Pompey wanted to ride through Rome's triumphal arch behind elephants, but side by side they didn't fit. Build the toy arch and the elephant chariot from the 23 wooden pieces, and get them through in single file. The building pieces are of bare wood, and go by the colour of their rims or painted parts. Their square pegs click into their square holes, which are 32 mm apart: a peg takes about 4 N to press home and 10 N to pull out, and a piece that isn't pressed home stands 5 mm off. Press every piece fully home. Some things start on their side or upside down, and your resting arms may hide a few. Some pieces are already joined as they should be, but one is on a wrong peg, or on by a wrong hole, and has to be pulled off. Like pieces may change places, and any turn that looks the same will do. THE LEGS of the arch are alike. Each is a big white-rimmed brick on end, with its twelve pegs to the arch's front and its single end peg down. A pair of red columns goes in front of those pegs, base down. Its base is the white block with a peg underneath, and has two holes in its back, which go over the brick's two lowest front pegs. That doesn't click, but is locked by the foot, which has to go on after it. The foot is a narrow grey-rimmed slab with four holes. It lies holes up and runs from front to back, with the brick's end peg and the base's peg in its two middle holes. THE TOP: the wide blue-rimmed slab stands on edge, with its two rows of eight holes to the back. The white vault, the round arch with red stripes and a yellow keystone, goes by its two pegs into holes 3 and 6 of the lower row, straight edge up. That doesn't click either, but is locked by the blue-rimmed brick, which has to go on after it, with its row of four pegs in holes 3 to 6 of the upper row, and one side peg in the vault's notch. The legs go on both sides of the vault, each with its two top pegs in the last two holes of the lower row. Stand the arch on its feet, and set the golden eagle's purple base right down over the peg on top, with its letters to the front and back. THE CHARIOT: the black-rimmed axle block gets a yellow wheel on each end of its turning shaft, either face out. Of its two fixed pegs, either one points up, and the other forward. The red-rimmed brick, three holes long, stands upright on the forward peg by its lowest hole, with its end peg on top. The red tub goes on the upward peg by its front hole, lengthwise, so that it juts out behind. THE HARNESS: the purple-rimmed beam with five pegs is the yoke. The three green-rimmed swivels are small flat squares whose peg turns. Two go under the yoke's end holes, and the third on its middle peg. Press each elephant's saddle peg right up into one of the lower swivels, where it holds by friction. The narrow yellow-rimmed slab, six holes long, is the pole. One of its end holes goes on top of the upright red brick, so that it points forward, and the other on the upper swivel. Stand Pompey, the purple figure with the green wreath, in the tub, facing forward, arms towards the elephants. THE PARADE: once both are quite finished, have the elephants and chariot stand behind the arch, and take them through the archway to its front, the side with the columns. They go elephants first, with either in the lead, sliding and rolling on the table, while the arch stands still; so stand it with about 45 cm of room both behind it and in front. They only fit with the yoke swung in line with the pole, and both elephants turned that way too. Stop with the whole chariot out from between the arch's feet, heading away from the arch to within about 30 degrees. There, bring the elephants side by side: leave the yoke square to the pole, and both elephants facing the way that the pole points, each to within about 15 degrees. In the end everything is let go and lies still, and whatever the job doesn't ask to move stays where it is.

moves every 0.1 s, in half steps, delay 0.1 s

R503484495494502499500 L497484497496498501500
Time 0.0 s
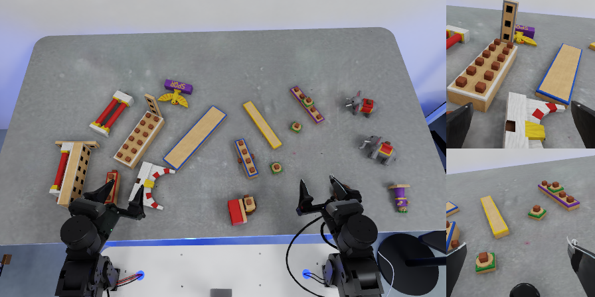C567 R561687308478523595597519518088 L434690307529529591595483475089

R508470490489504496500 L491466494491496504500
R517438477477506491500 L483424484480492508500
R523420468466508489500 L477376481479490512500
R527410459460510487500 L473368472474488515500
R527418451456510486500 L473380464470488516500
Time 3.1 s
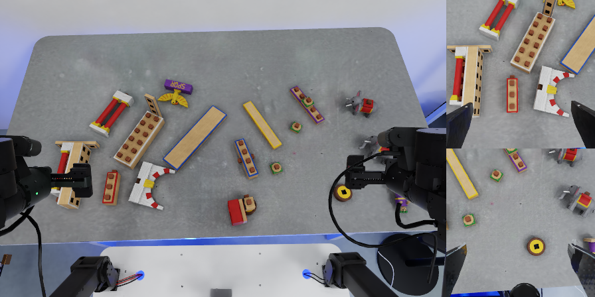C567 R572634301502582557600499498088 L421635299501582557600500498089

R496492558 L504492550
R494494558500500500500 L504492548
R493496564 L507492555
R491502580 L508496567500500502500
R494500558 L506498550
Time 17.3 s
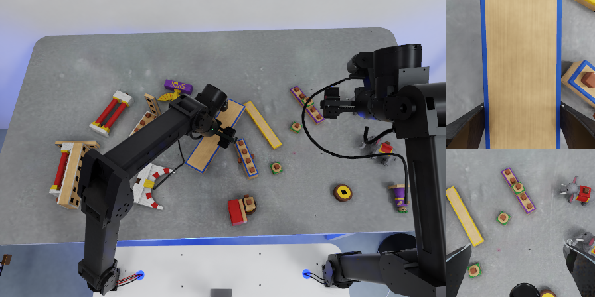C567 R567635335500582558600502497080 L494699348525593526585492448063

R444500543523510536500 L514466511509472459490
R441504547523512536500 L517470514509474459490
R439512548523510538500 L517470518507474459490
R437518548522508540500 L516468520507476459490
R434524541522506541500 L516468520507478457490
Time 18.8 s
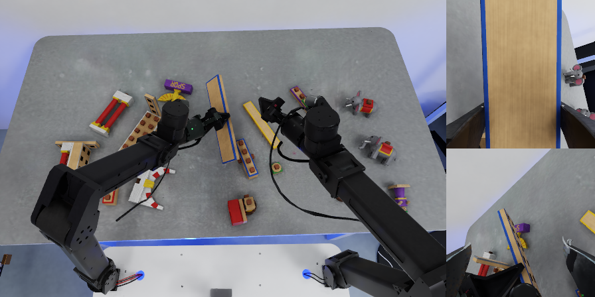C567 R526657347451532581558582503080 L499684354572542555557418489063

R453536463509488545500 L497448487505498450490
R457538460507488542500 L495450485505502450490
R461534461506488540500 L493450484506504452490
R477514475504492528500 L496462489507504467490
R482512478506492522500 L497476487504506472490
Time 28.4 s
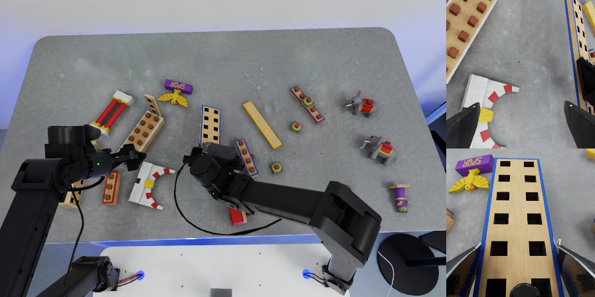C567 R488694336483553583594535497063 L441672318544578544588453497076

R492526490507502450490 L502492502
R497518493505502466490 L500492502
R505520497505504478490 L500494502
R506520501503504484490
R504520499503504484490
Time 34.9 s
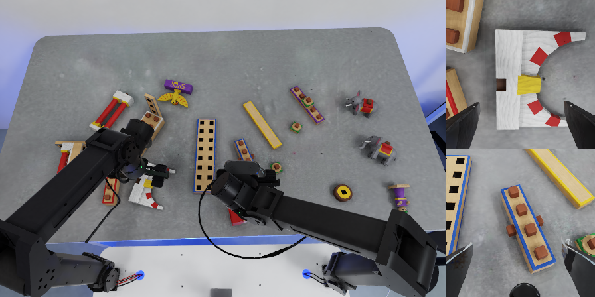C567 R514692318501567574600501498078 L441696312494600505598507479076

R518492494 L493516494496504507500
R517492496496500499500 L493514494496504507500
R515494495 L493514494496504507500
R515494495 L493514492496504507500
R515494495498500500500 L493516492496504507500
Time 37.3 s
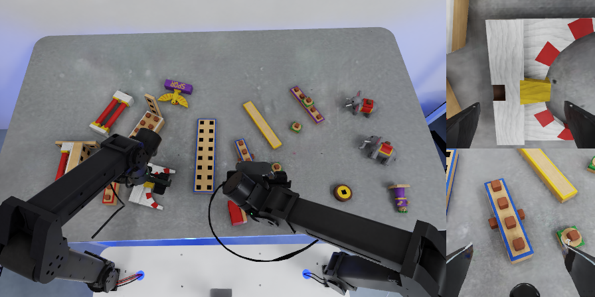C567 R520690316501570572600500498078 L439707310487599500596513475076

L499516504
L499516504
L499516504
L498516502
L498516502
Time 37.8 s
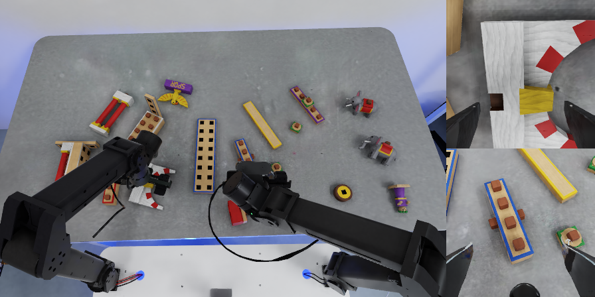C567 R520690316501570572600500498078 L439710310487599501596513475076

L500510502
L501504504
hold
hold
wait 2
R514494501496500501500 L500500502500500500460
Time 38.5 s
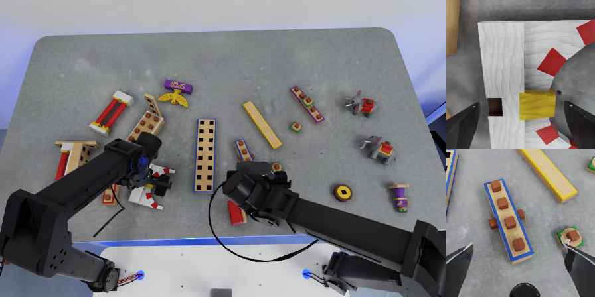C567 R520690316501570572600500498078 L439712310487599501596513475076

R526486502494500501500 L500500500500500500460
R548480496488498499500 L500498500500500500460
R561478491484496499500 L502498500500500500460
R560480488484498497500 L502500500500500500460
R559484480484496499500 L500492500500500500460
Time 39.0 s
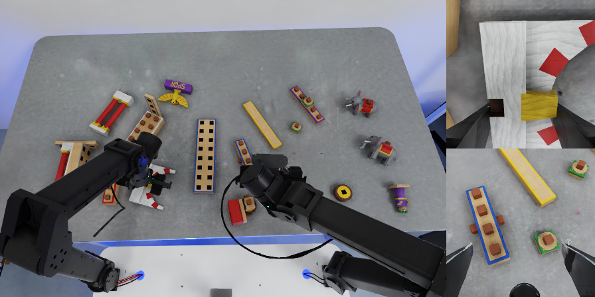C567 R529685316501573569600501497078 L438712310487599501596513475053

R561482472484496501500 L500486500
R561480472484496501500 L502482502
R535496479488496499500 L514460513
R508502490492496500500 L526442524503498497490
R497502495 L526444522
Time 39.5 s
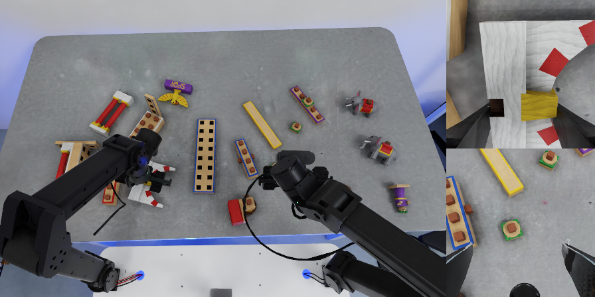C567 R541681313501578562600500497078 L440707312487599501596513475053

R497502497 L536462524499494496490
R497500497 L549474531497490495490
R497500497 L561478542499490494490
L543484528501492496490
L544488522499492496490
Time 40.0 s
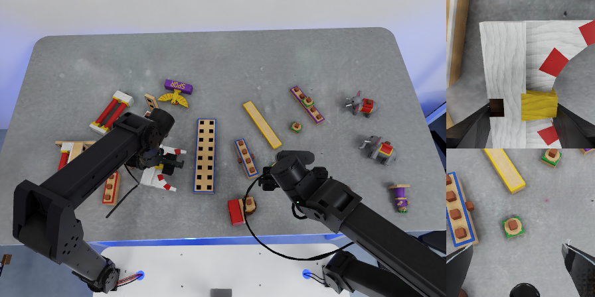C567 R541681312501579561600500498078 L450699321490599502597510479053

L554488526499490496490
L568488537499490494490
L546492522499492496490
L547496518499492496490
L559496521499490496490
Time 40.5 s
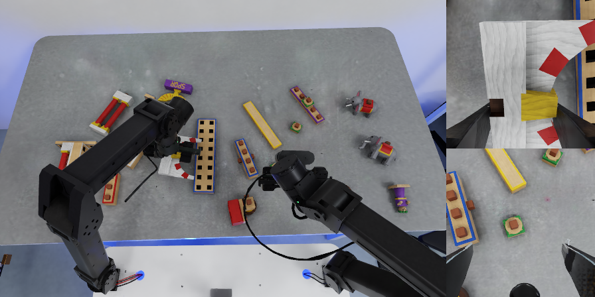C567 R541681312500580561600501499078 L461697327493600502598507484053

L574496528499490494490
L552498515499492496490
L549502508497492497490
L561504511497490497490
L567508514497490495490
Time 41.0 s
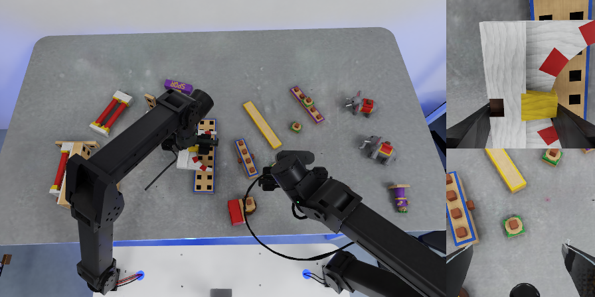C567 R541681312500580561600501499078 L475697332496600501599504489053

L554506505497492495490
L538512502498492498490
L530516502498494498490
L528520502498494498490
L526516502
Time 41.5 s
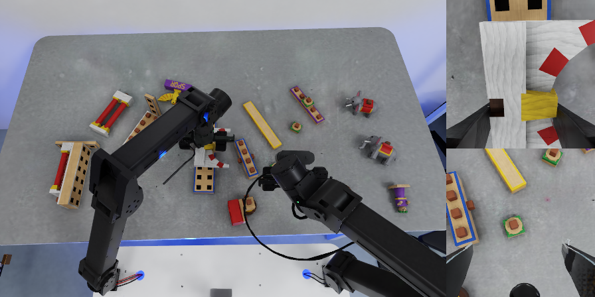C567 R541681312500580561600501499078 L485699334498600500600502494053

L524512501
L518510502500496498490
L516510503
L518510504
L518510502
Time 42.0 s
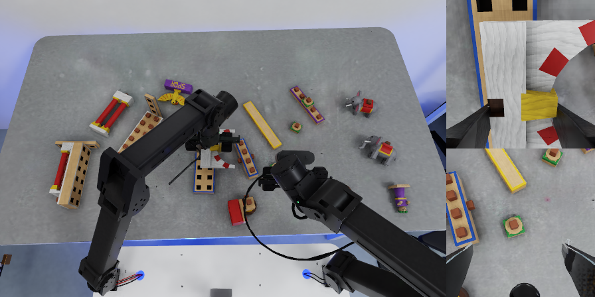C567 R541681312500580561600501499078 L489702334499600500600501496053

L514508501498498498490
L510506500
L506502501
hold
hold
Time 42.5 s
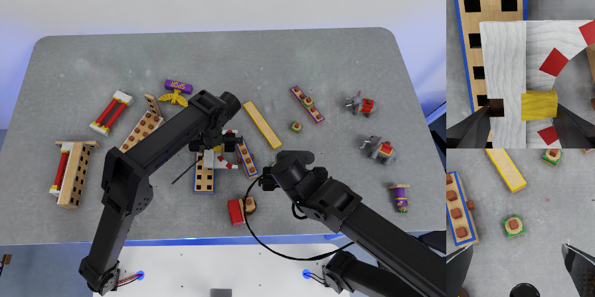C567 R541681312500580561600501499078 L491703334500600499600500496053

hold
hold
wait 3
L500508498
L501514496
L501516496500500502490
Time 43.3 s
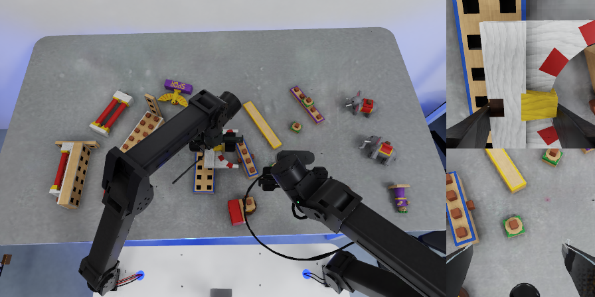C567 R541681312500580561600501499078 L492704335500600499600500497053

L501514496
L499516496
L497518495
L497510497
hold
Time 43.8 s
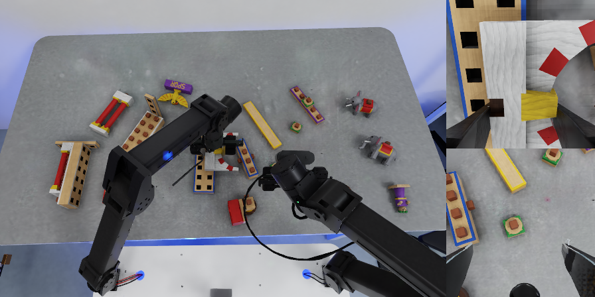C567 R541681312500580561600501499078 L492707334499600499600501497053

hold
hold
hold
L496500499
hold
hold
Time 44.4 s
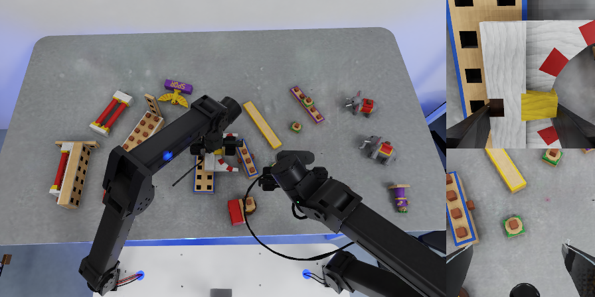C567 R541681312500580561600501499078 L492708333499600498600501497053

L500496502
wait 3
L500502500
L500504500
L500508500
L500508500
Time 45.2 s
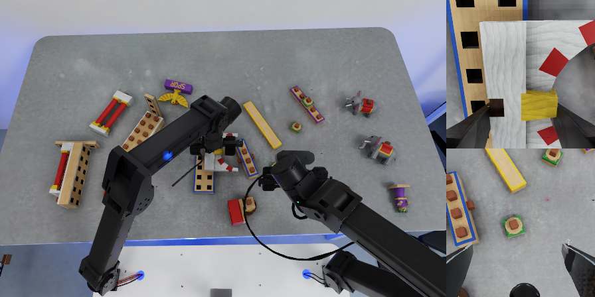C567 R541681312500580561600501499078 L492708334499600499600501497053

L500508500
L500510500
L498510500
L500510500
L500508500
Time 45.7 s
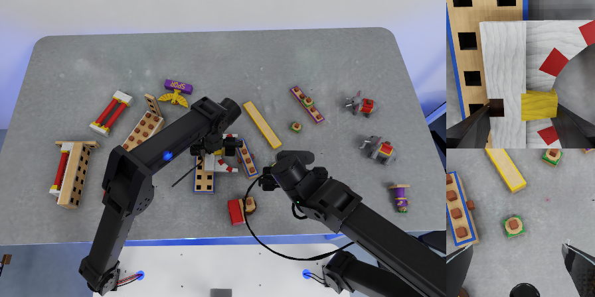C567 R541681312500580561600501499078 L492709334499600499600501497053

L498506500
L498506498
L498504500
hold
hold
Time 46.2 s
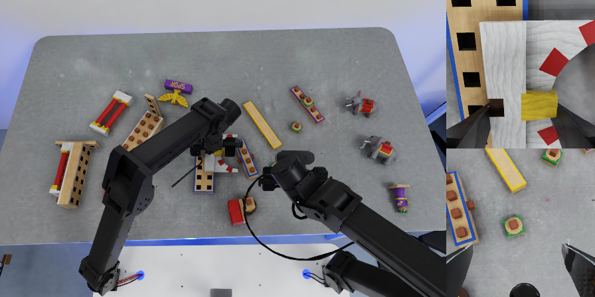C567 R541681312500580561600501499078 L492710334499600499600501497053

L500508498
L500514498
L500512500
L500508500
L500508500
L500508500
L500510498
L500508500
L500508500
L500508500
L500508500
L500506500
L500506498
L502506498
L500506500
L500506500
L500506500
L500506498
L500506500
L500506500
L500504500
L502500500
L502502500
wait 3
R500500500500500500476 L500502500500500502514
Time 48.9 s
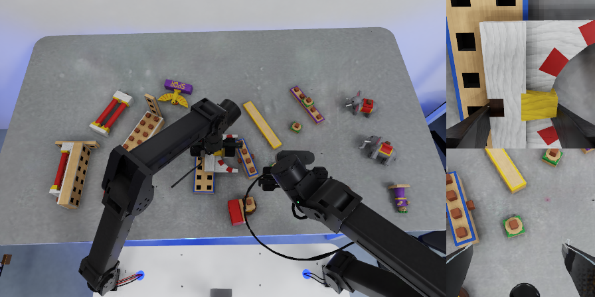C567 R541681312500580561600501499078 L492710334499600500600501497053

R500500500500500500476 L500502500500500502511
R500500500500500500486 L500502500500500502509
L494502499
L494502499
L494502499
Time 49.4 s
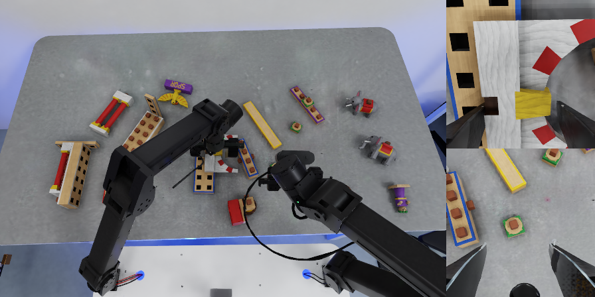C567 R541681312500580561600501499054 L493710334499600500600501496063

L494502499
L494502499
L494502499
L494494499
L494486499
L492458498
L490430498
L490422498502500498500
R490504508500496500500 L469426491506500499500
R480508516498492500500 L449430489511500498500
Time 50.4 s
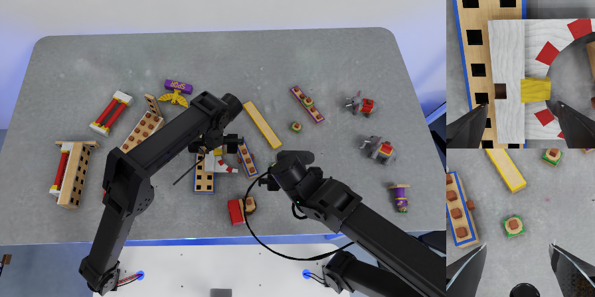C567 R541681312500580561600501499054 L491702333499600499600501497063

R473508521496490499500 L441432489513500499500
R459514530494484499500 L439442487515502499500
R448522540492480498500 L438452483515502499500
R439528546492476498500 L435454480515502499500
R459518530496482499500 L459464489511502498500
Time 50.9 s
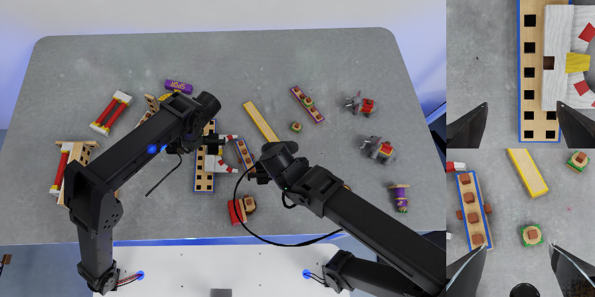C567 R533685319495583556600499509054 L477692329498600506600502498063

R461520529496482501500 L458470487511502498500
R455528537494480501500 L448476477513502499500
R448536542494478501500 L443470471515502499500
R461526530496484499500 L458472485513502499500
R472522525500488502500 L482480496508502500500
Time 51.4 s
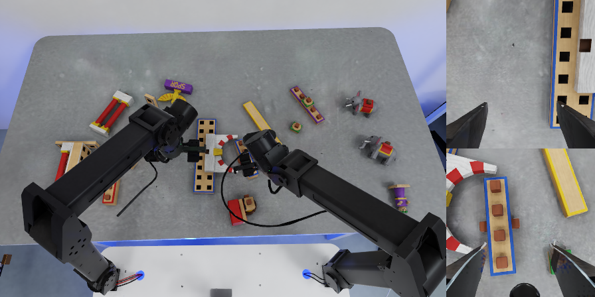C567 R523692326488586550597499524054 L465688324499599513600502498063

R479526524500490502500 L496484499
R481528521498492502500 L500484500
R482524517498494500500 L498484500
R485516515500494500500 L498484500
R487514514 L498484500
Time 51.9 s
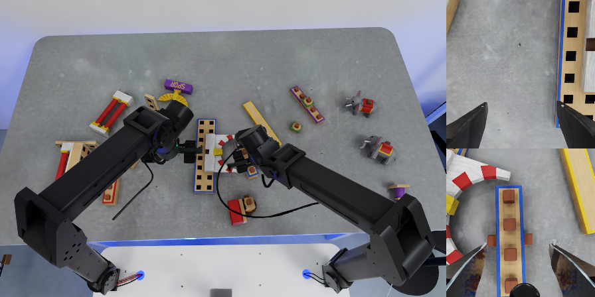C567 R519697331486586548596500529054 L464688324498599514600502498063

R489514512 L500488500
R490514510500496502500 L500492500
R490514510 L500494500
R490512510500496502500 L500496500
R492508507
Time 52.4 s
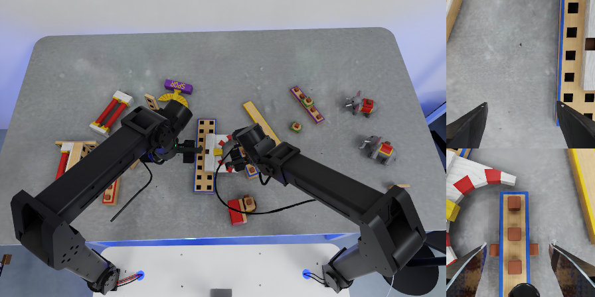C567 R517700333484586548595500531054 L464687323498599515600502497063

R495504503
R496502501
R496504501
R498504502
hold
hold
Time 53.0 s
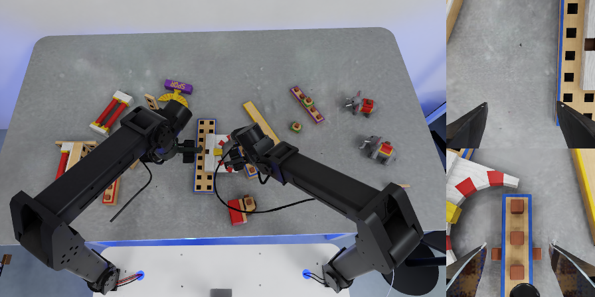C567 R516701334483586548595500532054 L464686323499599516600502497063

hold
R499508504
R496516507
R495524513
R494526517
R494524517
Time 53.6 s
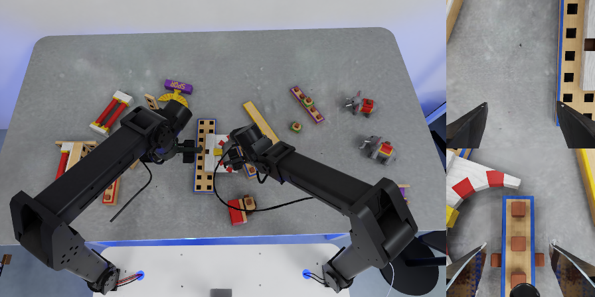C567 R515704335483587547595500532054 L464686324499599516600502497063

R496514511
R496510509
R496510509
R496514509
R496512509
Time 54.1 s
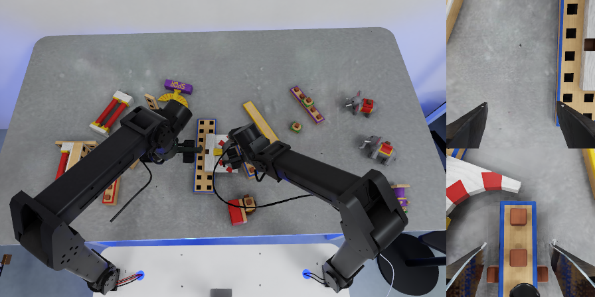C567 R515708338483587547595500532054 L464686324499599516600502497063

R498512510
R498510508
R499506504
hold
hold
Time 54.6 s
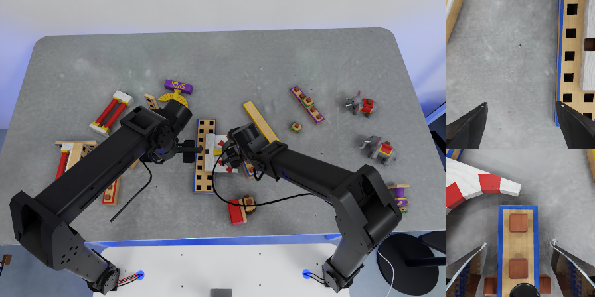C567 R514710339483586547595501532054 L464686324499599516600502497063

hold
hold
R500500500500498500460 L502496500503496495485
R500500500500498500460 L506494499504492489485
R500500500500500500460 L513490495509486477491
R500500500500500500470 L519490490511480470500
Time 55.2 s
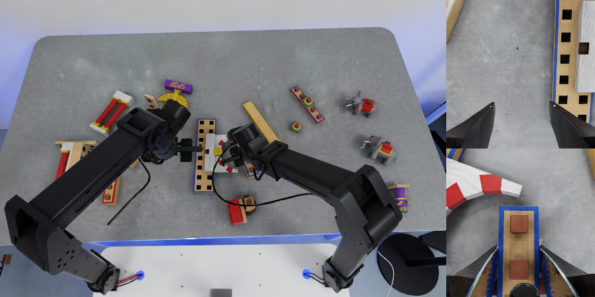C567 R514710339483586547594501533031 L464685324503598519600497499049

R500490500500500500470 L522486492513476466500
R500480500500500498470 L525486497514474464500
R498452500501504506490 L527490500512476462500
R494428501501508513490 L527490500510478461500
R494440501501508513490 L520492502508486473500
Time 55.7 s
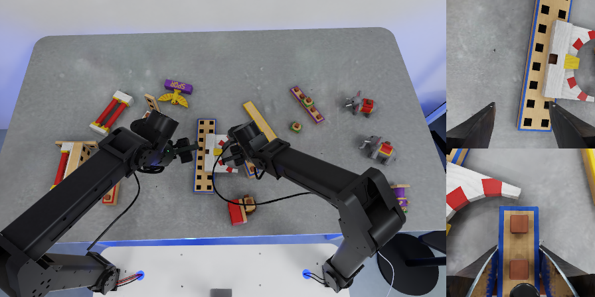C567 R514705339482586548595502532031 L469682322523592532595471515049

R492458498501512523490 L520490502506486471500
R489470494500516531490 L523490499508484465500
R482468498502520539490 L525486497509482459500
R479470502503520542490 L527480498509484457500
R478474506501520543490 L526478495508486455500
